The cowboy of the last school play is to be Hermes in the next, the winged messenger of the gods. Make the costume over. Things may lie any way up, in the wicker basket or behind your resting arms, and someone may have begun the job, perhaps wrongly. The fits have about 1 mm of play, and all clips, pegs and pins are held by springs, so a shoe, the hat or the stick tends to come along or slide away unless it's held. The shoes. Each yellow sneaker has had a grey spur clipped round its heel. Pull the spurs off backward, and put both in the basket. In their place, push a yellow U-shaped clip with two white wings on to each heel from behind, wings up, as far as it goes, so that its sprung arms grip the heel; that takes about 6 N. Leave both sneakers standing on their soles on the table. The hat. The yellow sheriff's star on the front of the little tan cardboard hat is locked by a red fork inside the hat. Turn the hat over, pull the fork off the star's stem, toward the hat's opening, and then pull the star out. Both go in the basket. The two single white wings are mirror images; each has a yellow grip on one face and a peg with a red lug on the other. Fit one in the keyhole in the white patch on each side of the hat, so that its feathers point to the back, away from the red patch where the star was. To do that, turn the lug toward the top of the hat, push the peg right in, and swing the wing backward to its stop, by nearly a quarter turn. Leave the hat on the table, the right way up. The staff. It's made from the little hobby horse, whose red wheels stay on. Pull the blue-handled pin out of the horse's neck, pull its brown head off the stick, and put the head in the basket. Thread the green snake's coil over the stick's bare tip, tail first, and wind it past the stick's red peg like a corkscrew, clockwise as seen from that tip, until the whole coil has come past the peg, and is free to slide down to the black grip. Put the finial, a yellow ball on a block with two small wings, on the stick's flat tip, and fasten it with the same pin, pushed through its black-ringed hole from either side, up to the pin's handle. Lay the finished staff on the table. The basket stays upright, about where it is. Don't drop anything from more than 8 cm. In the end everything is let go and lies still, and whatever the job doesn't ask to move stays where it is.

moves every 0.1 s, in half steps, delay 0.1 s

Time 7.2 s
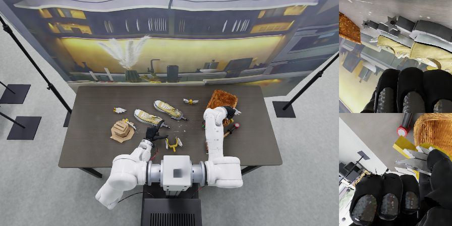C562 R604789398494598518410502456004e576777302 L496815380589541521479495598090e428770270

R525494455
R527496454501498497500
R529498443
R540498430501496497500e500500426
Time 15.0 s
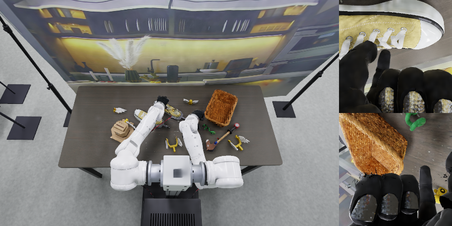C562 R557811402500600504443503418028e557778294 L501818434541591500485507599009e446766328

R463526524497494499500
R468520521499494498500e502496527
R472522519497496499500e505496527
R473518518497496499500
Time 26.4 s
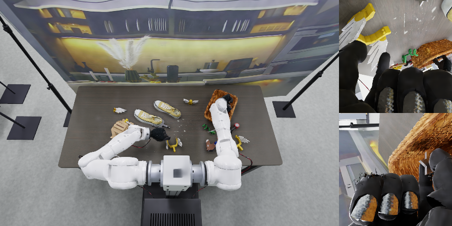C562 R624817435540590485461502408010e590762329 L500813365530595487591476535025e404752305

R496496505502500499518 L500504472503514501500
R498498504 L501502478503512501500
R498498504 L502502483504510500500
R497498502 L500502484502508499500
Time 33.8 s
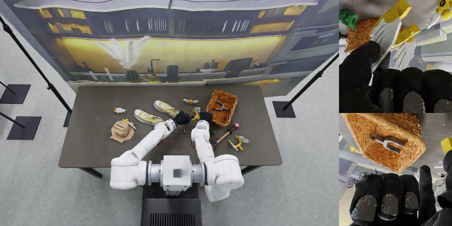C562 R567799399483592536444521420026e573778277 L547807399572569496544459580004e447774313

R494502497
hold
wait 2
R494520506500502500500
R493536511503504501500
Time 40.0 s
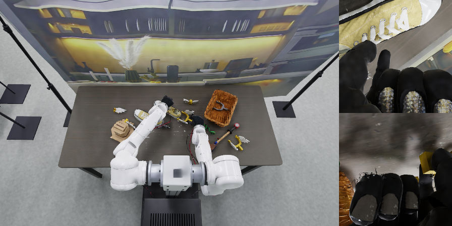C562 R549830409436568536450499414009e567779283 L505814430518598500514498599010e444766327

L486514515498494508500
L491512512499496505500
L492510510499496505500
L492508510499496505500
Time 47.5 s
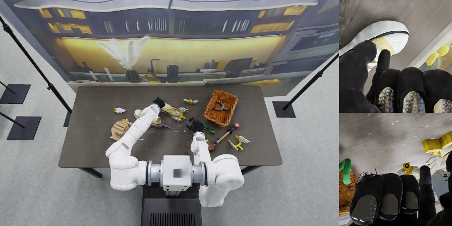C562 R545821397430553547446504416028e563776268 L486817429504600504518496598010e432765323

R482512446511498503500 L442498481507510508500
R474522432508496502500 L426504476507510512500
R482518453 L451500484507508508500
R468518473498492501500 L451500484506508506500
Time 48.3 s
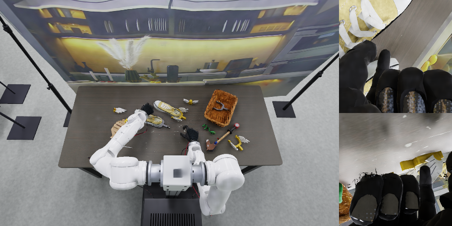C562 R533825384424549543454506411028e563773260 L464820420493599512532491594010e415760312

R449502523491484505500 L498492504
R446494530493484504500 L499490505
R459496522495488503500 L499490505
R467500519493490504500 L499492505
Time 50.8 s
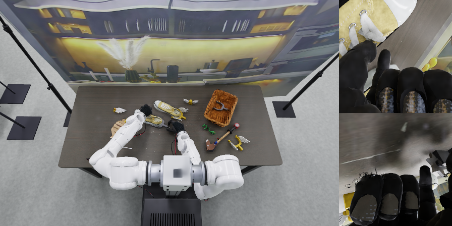C562 R506832395415550519473489404029e558778280 L462823420493599514533489594010e415760311

R492504502 L503512494
R495498503500502500484 L501508495
R495490503502502499484 L502506496
R495490503502500499494 L502506496
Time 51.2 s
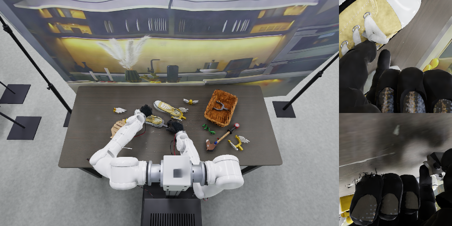C562 R505832396415550519472489405018e557778281 L462824420493599514533489594010e415760311

R498494501500500500488e510502501 L502506496
R500500500499500498486e510502501 L502506496
R500500500501498497494 L502504496
R502500499500500500494 L502504496
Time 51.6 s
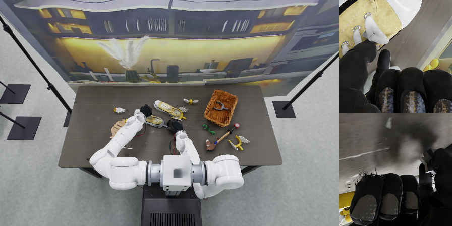C562 R504831396416550519472489405010e557778281 L462824420493599514533489594010e415761311

R502500499500500500494 L502504496
L502504496
L502504496
L502504496
L502504496
L502504496
L502504496
L502504496
L502504496
L502504496
L502504496
L501504497
L501504497
L501508497
L501512497
R510498494 L501512497
R523498489 L500510496
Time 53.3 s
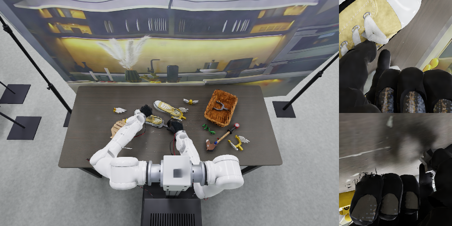C562 R505831396416550519472490405010e558778280 L462824420493599514533489594010e415761311

R529498486 L500510496
R525500488 L500510496
R519500489 L500510496
R509500495 L500510493
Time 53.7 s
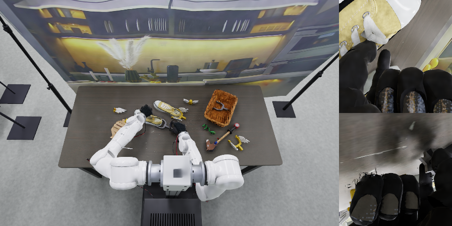C562 R510830394416550519472490405009e560778277 L462825420493599515533488594010e416761311

R506498494 L500510493
R509496495 L499510494
R510498494 L499510494
R510496494 L500510493
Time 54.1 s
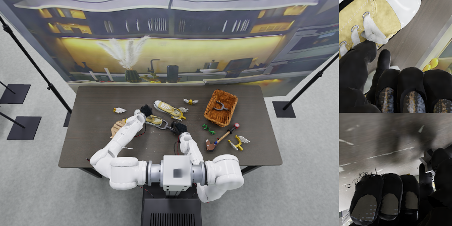C562 R512830392416550519472489405009e562778276 L462825420493599515533488594010e416761311

R509496495 L500510493
R504496500 L499510494
L499510494
R499496503 L500510493
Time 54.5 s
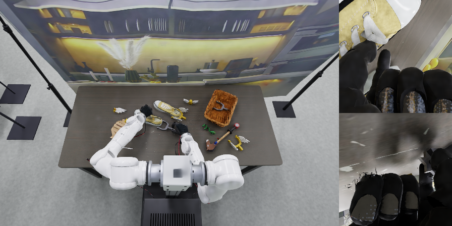C562 R513830391416550519472489405009e563777275 L462825420493599515533488594010e416761311

R499496503 L500510493
R499496503 L500510493
R498498501 L499510494
L499510494
L500510493
R516464495 L500510493
R532430488 L499510494
R553408499500498496495 L499510494
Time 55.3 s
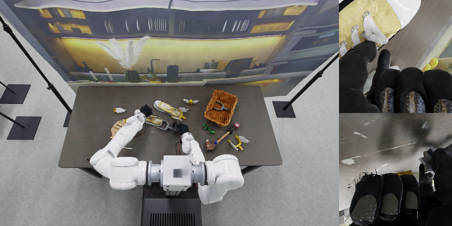C562 R515826391415550518473489404008e564777273 L462825420493599515533488594010e416761311

R562406510498496489495 L500510493
R577406524499496487495 L500510493
R582412529497494488496 L499510494
R578432531500494488496 L499510494
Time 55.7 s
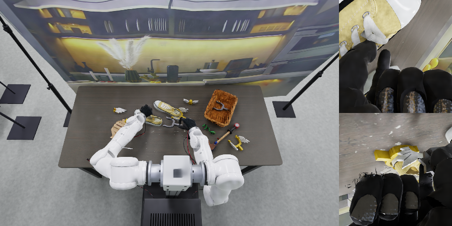C562 R527809392418556513476487404008e571777272 L462825420493599515533488594010e416761311

R570448528500496488496 L500510493
R564462523498496489496 L500510493
R542472517500498493496 L499510494
R547476517499498491496 L499510494
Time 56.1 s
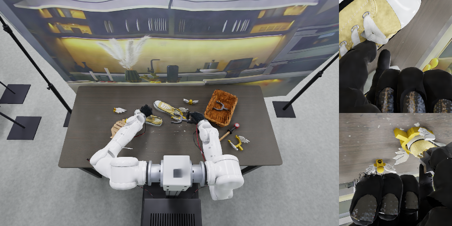C562 R540799397422562509479488403008e579777278 L462825420493599515533488594010e416761311

R557474518497496490496 L500510493
R571466526498496489496 L500510493
R545478518500498493496 L499510494
R548480518499498491496 L499510494
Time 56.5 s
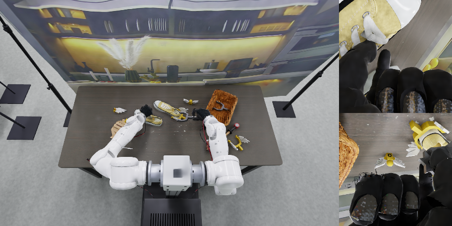C562 R550794400425566506481487403008e585777284 L462825420493599515533488594010e416761311

R557480518496494489496 L500510493
R573470526497496488496 L500510493
R550480517499498494496 L499510494
R550482517498498492496 L499510494
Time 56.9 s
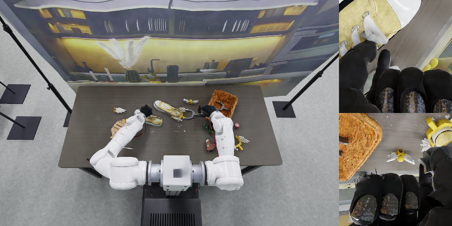C562 R561790403430571501484486402008e591775290 L462825420493599515533488594010e416761311

R560482518497496490496 L500510493
R573474526497496488496 L500510493
R550484517498498492496e536482525 L499510494
R548484518498498492496e535480524 L499510494
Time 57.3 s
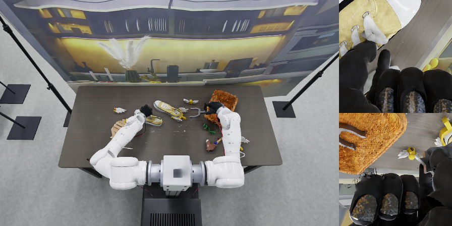C562 R571786406434575497487485402008e598772296 L462825420493599515533488594010e416761311

R558484519497496490496 L500510493
R571478523496496489496 L500510493
R549484516498498492496 L499510494
R550486517498498492496 L499510494
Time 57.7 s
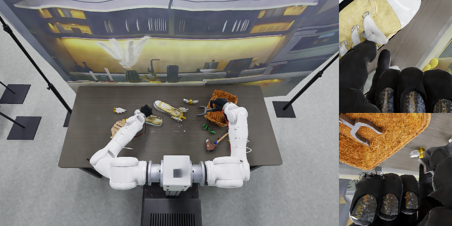C562 R582782409440579493489484402008e605768302 L462825420493599515533488594010e416761311

R560488518497496490496 L500510493
R575484525496496489496 L500510493
R549488516498498492496 L499510494
R549494516498498492496 L499510494
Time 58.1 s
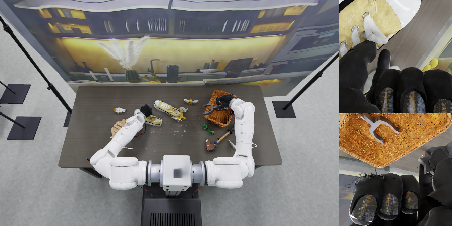C562 R593780413445583490492482402008e610763307 L462825420493599515533488594010e416761311

R560500518497496490496 L500510493
R575498525496496489496 L500510493
R547500517496498493496 L499510494
R540520513497498495496 L499510494
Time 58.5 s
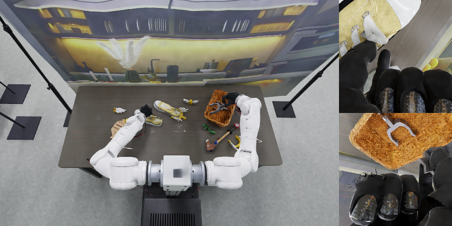C562 R604779416451586486494481402008e613758312 L462825420493599515533488594010e416761311

R545542513496496493496 L500510493
R555550514495498491496 L500510493
R538556510497498495496 L499510494
R525568506 L499510494
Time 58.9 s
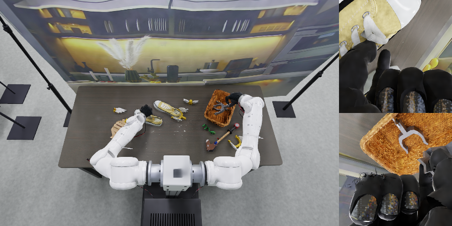C562 R613787419456588483496479402008e614755315 L462825420493599515533488594010e416761311

R515566503496500498496 L500510493
R507568500 L500510493
R503570501e500502496 L499510494
R501564497e501500495 L499510494
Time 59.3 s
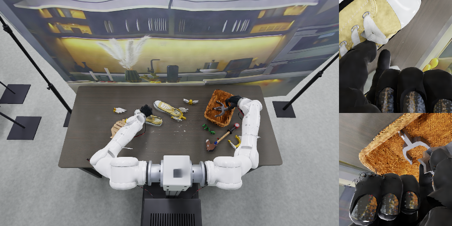C562 R615799421457589483496479402008e613756316 L462825420493599515533488594010e416761311

R503560494 L500510493
R502560496 L500510493
R501540497500502500527 L499510494
R502516496498502501527 L499510494
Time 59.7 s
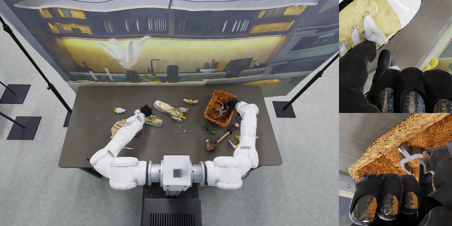C562 R615810420457589482496479402010e613756316 L462825420493599515533488594010e416761311

R503504498500500500516 L500510493
R502502499 L500510493
L499510494
R503502498 L499510494
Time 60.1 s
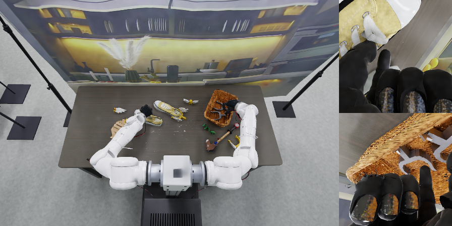C562 R615811420457588483497479402029e613757316 L462825420493599515533488594010e416761311

R503502498 L500510493
R509506499 L500510493
R515508498 L499510494
R517506497 L499510494
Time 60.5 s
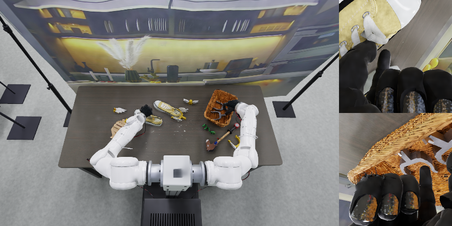C562 R616812420457589482496479402029e613756316 L462825420493599515533488594010e416761311

R515506498 L500510493
R507456500 L500510493
R501408502 L499510494
R500378504e531476489 L499510494
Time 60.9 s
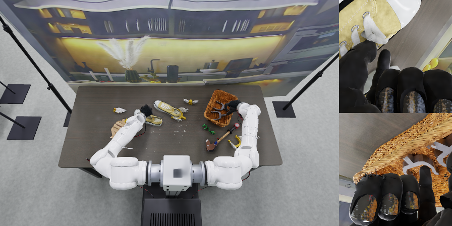C562 R619808419457588481496477403029e615755315 L462825420493599515533488594010e416761311

R503380501504502500500e533472490 L500510493
R510388478505510501500 L500510493
R514394461510516506500 L499510494
R522430443511518507500 L499510494
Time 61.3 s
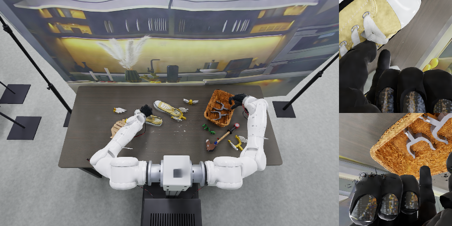C562 R620785416454588486491480402029e620752310 L462825420493599515533488594010e416761311

R524460437512522509500 L500510493
R519482442509520507500 L500510493
R519496442511520507500 L499510494
R521508437513522511500 L499510494
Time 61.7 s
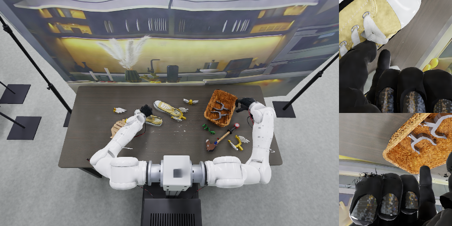C562 R624776405448585500478487403029e622754295 L462825420493599515533488594010e416761311

R521516441510520508500 L500510493
R522516443510520508500 L500510493
R522520438513522511500 L499510494
R521524441511522510500 L499510494
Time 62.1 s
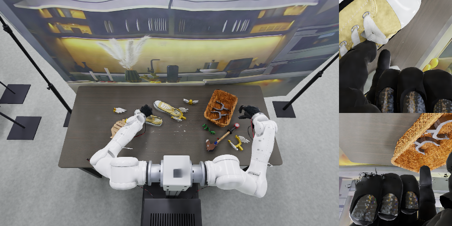C562 R628779394444581515465493407029e616760280 L462825420493599515533488594010e416761311

R521526441510522508500 L500510493
R523526440512522509500 L500510493
R521530441511520510500e449510437 L499510494
R521532441510520508500e449506442 L499510494
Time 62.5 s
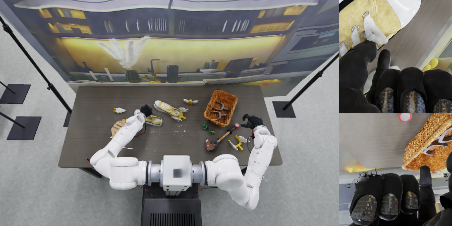C562 R633785382442575530451497413029e604765267 L462825420493599515533488594010e416761311

R523534440511522510500 L500510493
R521536441511522510500 L500510493
R519538442510520508500 L499510494
R519542442510520508500 L499510494
